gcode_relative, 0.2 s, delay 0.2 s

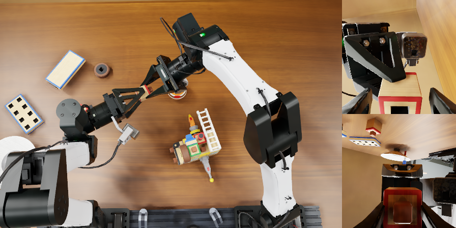R 333 89 185, -35 80 -48, -88 -46 -14, 31. L 323 110 177, 47 -88 -1, 11 8 -99, 55. Camera 33 30 903, 31 0 -95, -2 -100 0

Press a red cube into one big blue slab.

T1 G91 G1 X0.2 Y-0.1 Z-0.3 A0.0 B0.0 C0.0 S20.4
T2 G91 G1 X0.0 Y0.0 Z0.0 A0.0 B0.0 C0.0 S20.2
